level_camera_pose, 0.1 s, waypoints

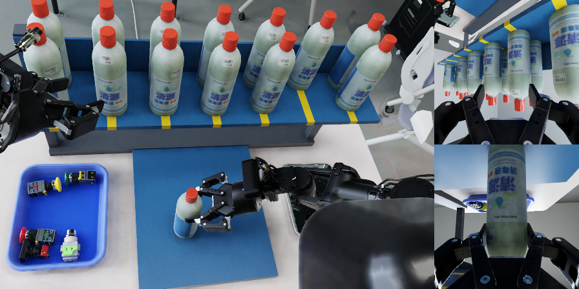R 82 846 394, -87 50 -3, 3 -1 -100, 58. L -133 514 425, 47 49 73, -84 0 54, 72. Camera 994, 14 82 56, 99 -17 0
R520711349413550497503499400058 L467628356547549573416500554072

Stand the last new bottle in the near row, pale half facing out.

R520707349413549497503499400044 L467629356547549574415500553073
